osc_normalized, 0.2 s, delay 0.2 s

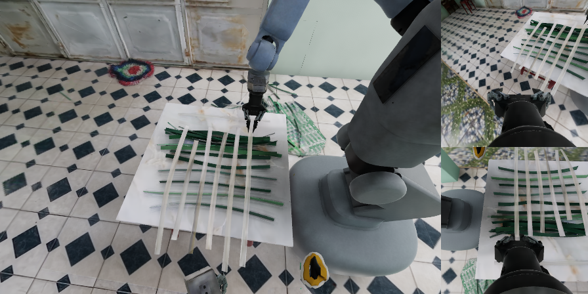R 396 -129 60, 0 26 -97, 100 0 0, 16. L 532 434 152, 39 -28 -87, -82 -53 -20, 103. Camera 448 457 722, 7 -59 -80, -99 -13 0

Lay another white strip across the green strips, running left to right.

[0.000, 0.000, 0.000, 0.000, 0.000, 0.000, 0.42, 0.000, 0.000, 0.000, 0.000, 0.000, 0.000, -1.00]
